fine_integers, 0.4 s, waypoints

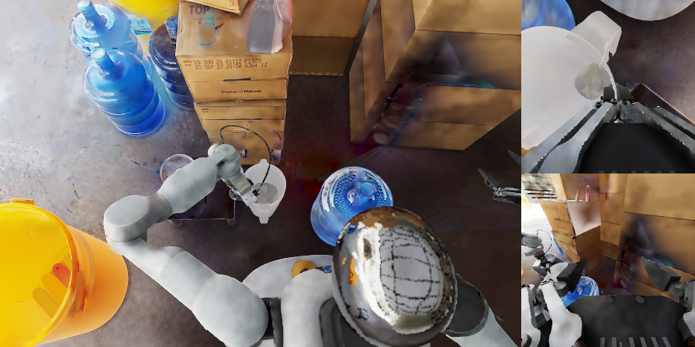R 299 -443 735, 89 38 -27, 40 -92 3, 92. L 391 176 269, -18 -20 -96, -51 86 -9, 5. Camera 33 169 1514, 35 -4 -94, -10 -99 0
29946,-44262,73550,-22776,-5026,-17458,9220,39100,17618,26942,7478,-28065,2240,512

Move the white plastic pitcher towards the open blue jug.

29946,-44262,73550,-22776,-5026,-17458,9220,38260,18539,25547,6446,-28266,2114,0
